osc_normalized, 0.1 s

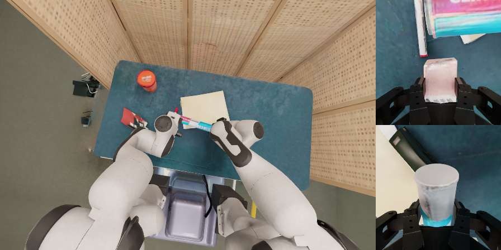R 455 -57 105, 7 41 -91, -99 15 -1, 44. L 400 182 78, 0 -1 -100, -21 -98 1, 40. Camera 313 76 1003, 16 2 -99, 16 -99 0

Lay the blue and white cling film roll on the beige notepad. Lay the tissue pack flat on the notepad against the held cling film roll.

[0.071, -0.019, -0.004, -0.002, 0.004, 0.025, 0.91, 0.034, -0.042, -0.001, -0.004, 0.002, 0.021, 1.00]
